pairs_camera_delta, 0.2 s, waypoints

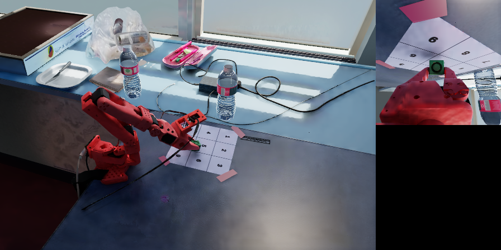R 16 51 716, 68 38 63, -34 -60 72, 21. Camera 529, 1 -76 -65

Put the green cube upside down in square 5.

position x=-2 y=+5 z=+6 rotation rx=+2.0 ry=+3.6 rz=-4.5 grip=-13
